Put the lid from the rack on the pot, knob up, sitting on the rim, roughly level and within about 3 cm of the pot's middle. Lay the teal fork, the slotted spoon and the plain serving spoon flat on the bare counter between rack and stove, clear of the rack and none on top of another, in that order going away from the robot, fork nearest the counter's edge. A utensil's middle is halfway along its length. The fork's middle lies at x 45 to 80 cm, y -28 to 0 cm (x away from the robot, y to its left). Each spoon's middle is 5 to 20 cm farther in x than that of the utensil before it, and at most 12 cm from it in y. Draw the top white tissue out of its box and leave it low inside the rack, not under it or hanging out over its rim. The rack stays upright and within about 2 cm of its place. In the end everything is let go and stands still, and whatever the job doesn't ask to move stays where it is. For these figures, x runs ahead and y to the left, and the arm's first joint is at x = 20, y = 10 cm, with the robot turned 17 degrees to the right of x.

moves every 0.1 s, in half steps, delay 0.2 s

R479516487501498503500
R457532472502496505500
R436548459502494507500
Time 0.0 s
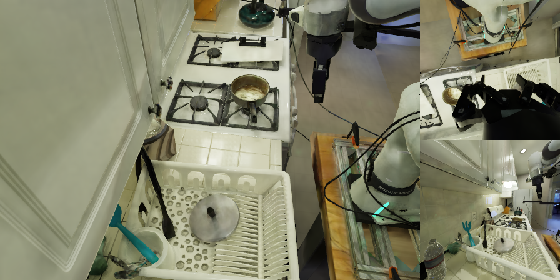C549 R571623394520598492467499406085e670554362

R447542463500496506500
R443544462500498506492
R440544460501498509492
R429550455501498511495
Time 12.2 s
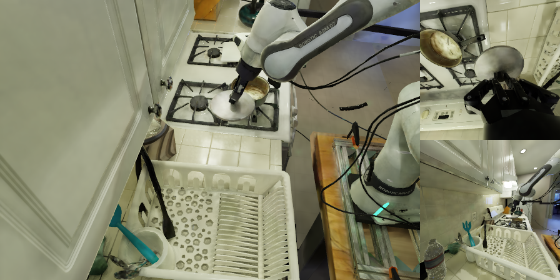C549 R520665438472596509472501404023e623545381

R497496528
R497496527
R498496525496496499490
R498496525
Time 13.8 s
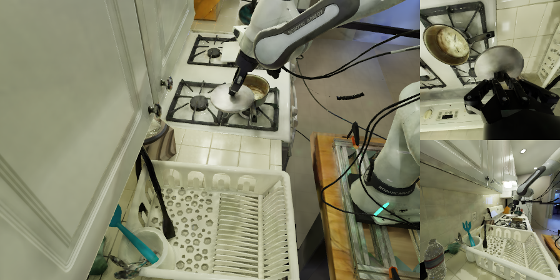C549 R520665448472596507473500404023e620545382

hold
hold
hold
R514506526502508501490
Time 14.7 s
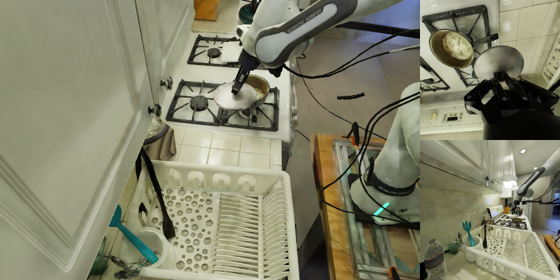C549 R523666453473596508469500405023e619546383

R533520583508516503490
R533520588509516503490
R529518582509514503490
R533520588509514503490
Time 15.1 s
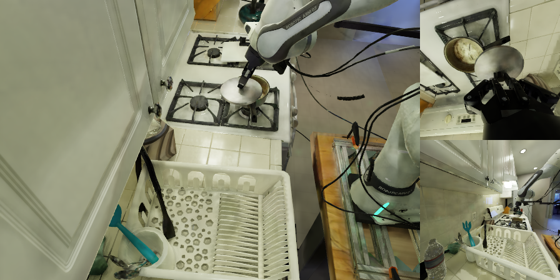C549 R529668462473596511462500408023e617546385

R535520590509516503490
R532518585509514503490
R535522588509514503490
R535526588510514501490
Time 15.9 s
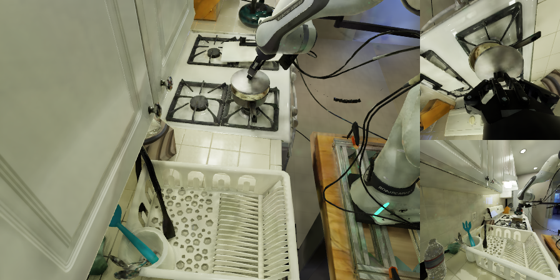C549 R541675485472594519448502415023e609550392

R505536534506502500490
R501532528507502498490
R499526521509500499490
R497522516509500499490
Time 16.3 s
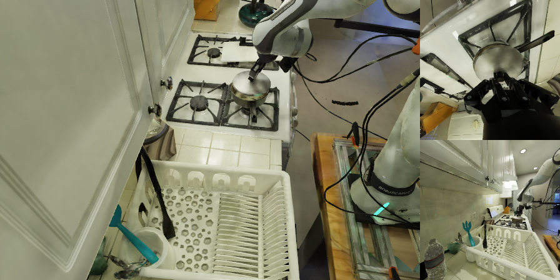C549 R543681489472594519447502415023e604552395

R497520514506500500490
R499514515506500500490
R501512515506500500490
R503512516506500500490
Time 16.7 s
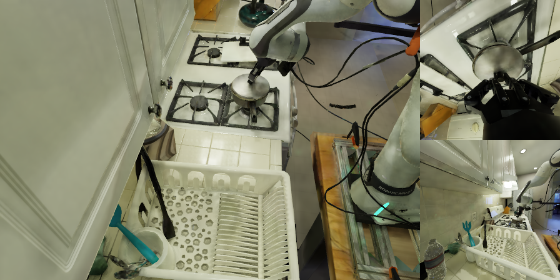C549 R543685489473594519447502415023e601554397

R502510513507500498490
R504510512507502498490
R504508512507502498490
R505508510507502498490
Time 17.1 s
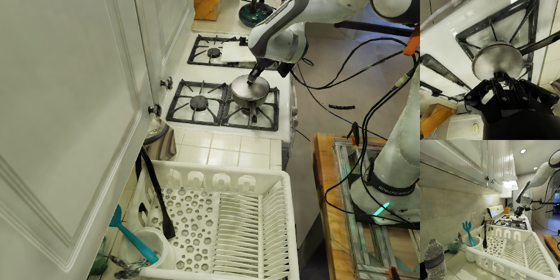C549 R542686490472594520447502415023e601555398

R507506511505500498490
R508506509
R508506507
R506506506
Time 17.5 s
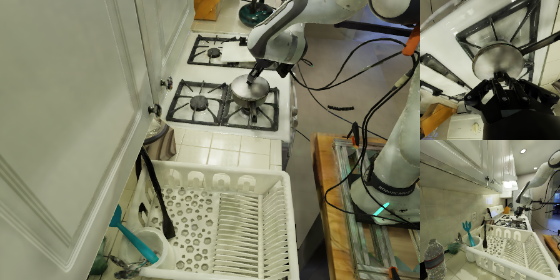C549 R542686490472594521446503416023e600555398

R505506504
R506506502
R504506499
R504506499
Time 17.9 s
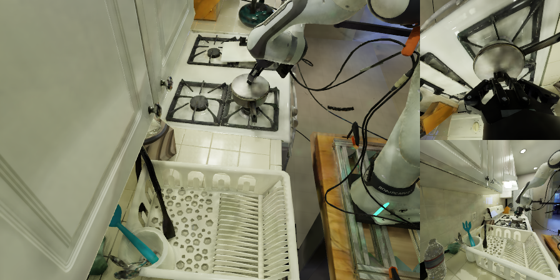C549 R542686491472594522447504416023e600555398

R504506499
R504506499
R504506499
R504506499
R504506499
R504506499
R504504499
R504500499
R504500499500500500520
R504500499500500500520
R504500499500500500520
R499494497500500500512
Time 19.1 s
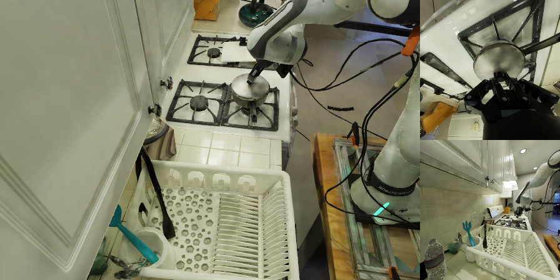C549 R542686491473594522447504416023e600555398

R491486497
R489484494
R489484494
R489484494
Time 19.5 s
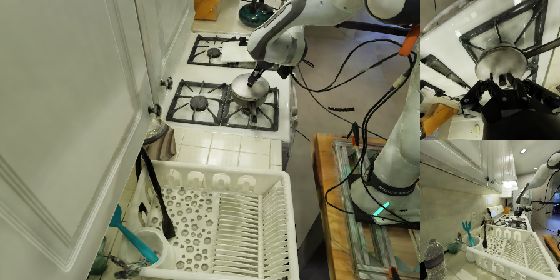C549 R544688492474594522446505416043e599556399

R491484495
R495486496
R499490497
R503496497
R502466488
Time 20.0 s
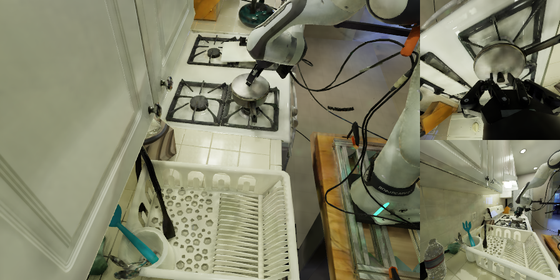C549 R542687491473594523447505415043e599555398

R499434478
R492428449496504499500
R485432419494504500500
R486452406491504501500
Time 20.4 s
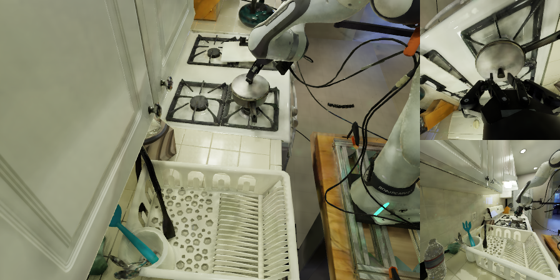C549 R542682492474594524447507416043e602554396

R487468396489504501500
R489478395490504499500
R489482395491506497500
R493486422494504498500
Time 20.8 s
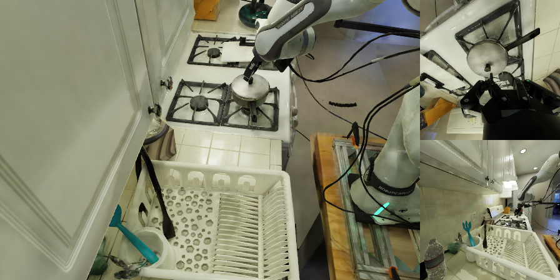C549 R538674481475594522446505416043e610549390

R491486421494504500495
R492484419492504499495
R487482409492506497500
R489484427494504498500
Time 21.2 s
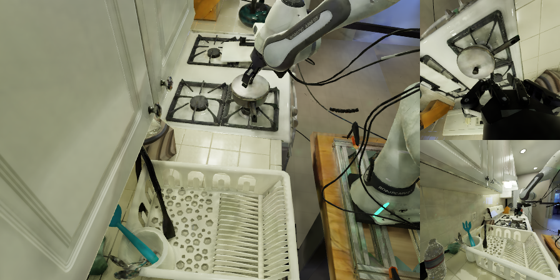C549 R535672468477595520444504417040e617546386

R484482423494504500500
R484484418494504500500
R480482409494504498500
R487486428
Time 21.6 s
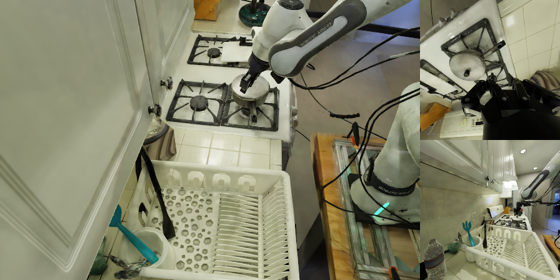C549 R533670458478596518443502418038e622545384

R484486425
R484486423497502501500
R479486413
R484490429
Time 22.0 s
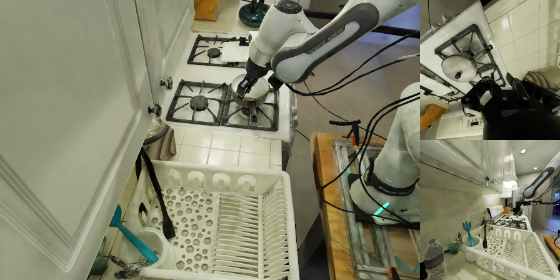C549 R529668446478596517442501418038e626544381

R482488428497502501500
R481488426
R476488416499504502500
R481492432
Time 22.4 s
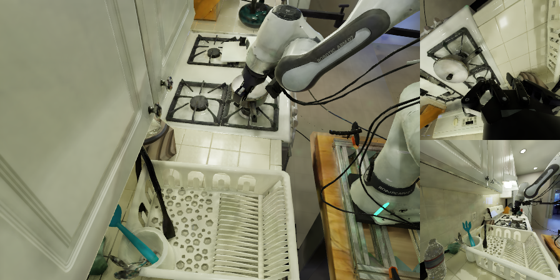C549 R525666436477596517442500419038e628544379

R480492430
R478492427501502503500
R471492418503502503500
R478494433
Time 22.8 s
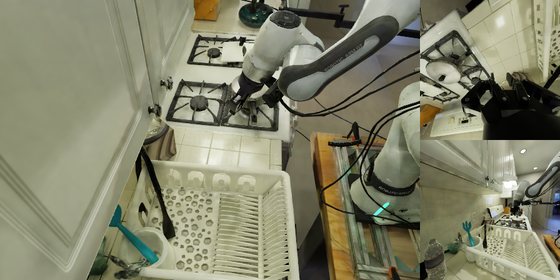C549 R522665426475595517441499419038e629544377

R475494432502500505500
R473494431502500505500
R466494421504500508500
R471496435502500507500
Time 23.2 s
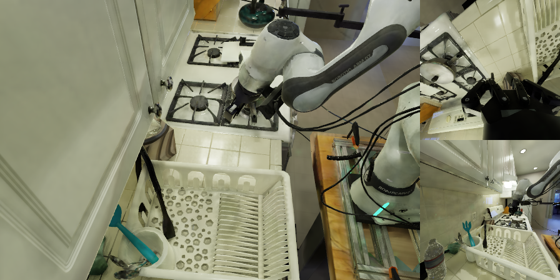C549 R518664415474595518441500419038e630544375

R468496432504500508500
R467496430503500510500
R460494419503500510500
R467498436501500509500
